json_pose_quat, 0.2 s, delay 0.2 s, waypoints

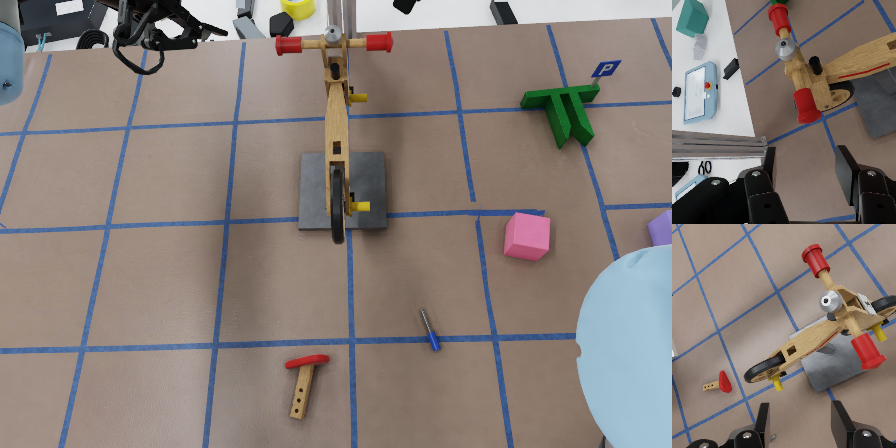R 622 -89 439, -19 41 -89, 84 -41 -37, 44. L 657 144 401, 35 -56 -75, -78 26 -57, 44. Camera 179 -17 801, 41 4 -91, -2 -100 -6
{"right": {"position": [0.622, -0.089, 0.439], "rotation": [0.232, -0.839, -0.492, -0.024], "gripper": 0.044}, "left": {"position": [0.657, 0.144, 0.401], "rotation": [0.002, -0.493, 0.794, -0.356], "gripper": 0.044}}

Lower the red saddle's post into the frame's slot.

{"right": {"position": [0.615, -0.089, 0.444], "rotation": [0.222, -0.846, -0.485, -0.020]}, "left": {"position": [0.657, 0.143, 0.400], "rotation": [0.001, -0.490, 0.797, -0.352]}}
